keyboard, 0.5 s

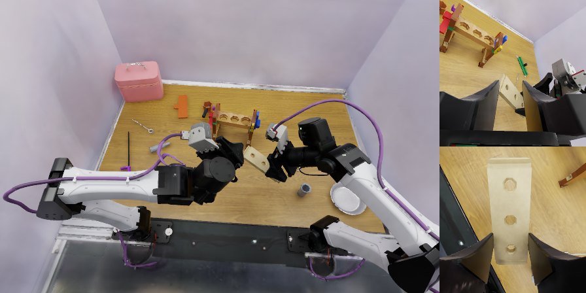R 177 656 347, -66 68 32, 50 8 86, 52. L 49 551 357, 30 15 94, 74 -65 -14, 36. Camera 843, 1 84 54, 100 -2 0

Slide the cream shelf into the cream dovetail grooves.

R> a1 s1 x41 L> d36 f42 s31 k1 e2 l13
